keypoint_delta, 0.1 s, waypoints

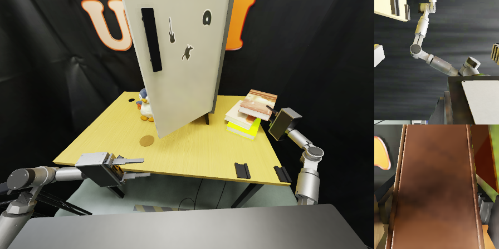R 471 434 596, -17 1 99, 1 100 -1, 41. L -158 400 211, 100 1 8, 1 -100 0, 92. Base. Head -2 42. Camera 577, -1 67 74, 100 1 0

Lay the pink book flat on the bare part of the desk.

R498499497501540499500459500 L499502501500500501500500501 B500500501 E500499
